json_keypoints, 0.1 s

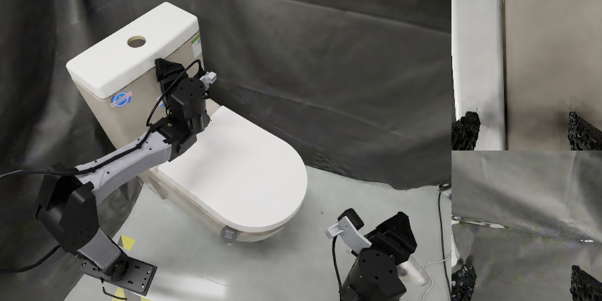R 252 -304 578, 90 -40 -15, 14 -5 99, 70. L 450 304 646, 64 77 -1, -2 1 -100, 66. Camera -6 0 1156, 48 13 -86, 30 -95 2
{"right": {"points": [143.5, -256.2, 596.0, 245.5, -301.9, 533.0, 258.5, -306.5, 622.4]}, "left": {"points": [373.2, 212.2, 646.7, 449.6, 304.4, 602.9, 451.0, 303.9, 689.0]}}

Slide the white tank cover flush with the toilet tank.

{"right": {"points": [143.6, -256.1, 595.9, 245.5, -302.1, 533.1, 258.5, -306.6, 622.2]}, "left": {"points": [365.6, 212.3, 646.7, 446.7, 300.4, 602.9, 448.1, 299.8, 688.9]}}
